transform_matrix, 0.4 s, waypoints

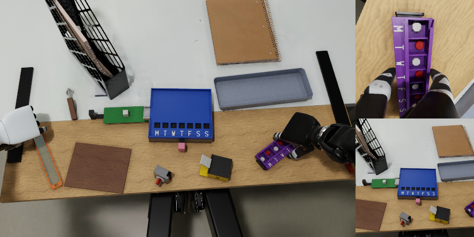R 446 -241 12, 12 10 -99, 79 59 16, 51, tips 10 34 210, 15 98 204, -3 54 137, -25 64 135, -47 75 135. L 485 451 18, 20 -5 -98, 50 -86 14, 16, tips 9 58 193, 17 127 184, 25 88 133, 47 95 126, 69 106 120. Camera 119 51 891, 42 0 -91, -1 -100 0
right matrix: -0.600 0.791 0.118 0.446 0.800 0.592 0.101 -0.241 0.010 0.155 -0.988 0.012; gripper: 0.051; thumb: 0.010 0.034 0.210; index: 0.015 0.098 0.204; middle: -0.003 0.054 0.137; ring: -0.025 0.064 0.135; little: -0.047 0.075 0.135
left matrix: 0.845 0.496 0.199 0.485 0.514 -0.856 -0.047 0.451 0.148 0.142 -0.979 0.018; gripper: 0.016; thumb: 0.009 0.058 0.193; index: 0.017 0.127 0.184; middle: 0.025 0.088 0.133; ring: 0.047 0.095 0.126; little: 0.069 0.106 0.120

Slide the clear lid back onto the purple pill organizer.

right matrix: -0.671 0.733 0.114 0.448 0.742 0.661 0.113 -0.257 0.008 0.160 -0.987 0.014; gripper: 0.036; index: 0.015 0.099 0.204
left matrix: 0.657 0.713 0.244 0.465 0.735 -0.678 0.000 0.421 0.165 0.180 -0.970 0.038; gripper: 0.000; thumb: 0.008 0.057 0.193
